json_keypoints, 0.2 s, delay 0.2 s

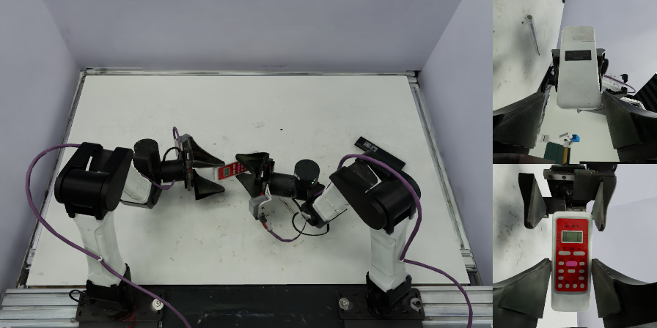R 321 26 109, 22 97 -5, 29 -1 96, 54. L 300 79 109, 19 -98 -11, 30 -5 95, 86. Camera -164 12 939, 51 0 -86, -1 -100 0
{"right": {"points": [294.2, -91.2, 115.0, 310.1, 26.2, 73.5, 331.4, 25.2, 144.2]}, "left": {"points": [277.7, 196.4, 121.4, 316.1, 76.8, 159.3, 284.7, 81.7, 58.2]}}

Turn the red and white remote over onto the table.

{"right": {"points": [292.4, -93.3, 111.9, 316.3, 23.4, 90.0, 325.7, 22.8, 121.4]}, "left": {"points": [285.1, 194.7, 120.7, 329.1, 77.3, 158.8, 298.7, 80.3, 58.3]}}
